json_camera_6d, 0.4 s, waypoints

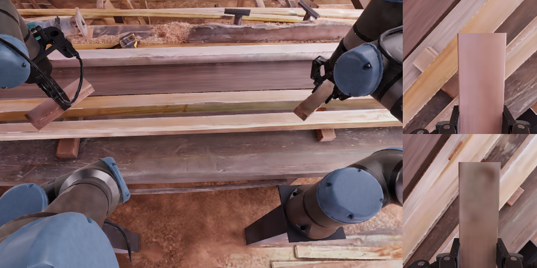R 341 -112 699, -2 46 89, 66 67 -33, 40. L -379 -90 667, -3 46 89, 74 60 -29, 45. Camera 757, 3 -46 -89
{"right": {"position": [0.341, -0.112, 0.699], "rotation": [0.749, -0.579, 0.321, 0.662, 0.672, -0.331], "gripper": 0.040}, "left": {"position": [-0.379, -0.090, 0.667], "rotation": [0.667, -0.653, 0.359, 0.744, 0.604, -0.286], "gripper": 0.045}}

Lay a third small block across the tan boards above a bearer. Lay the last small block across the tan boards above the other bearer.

{"right": {"position": [0.383, -0.113, 0.747], "rotation": [0.348, -0.829, 0.438, 0.937, 0.319, -0.140], "gripper": 0.001}, "left": {"position": [-0.406, -0.084, 0.707], "rotation": [0.293, -0.845, 0.447, 0.956, 0.273, -0.111], "gripper": 0.005}}
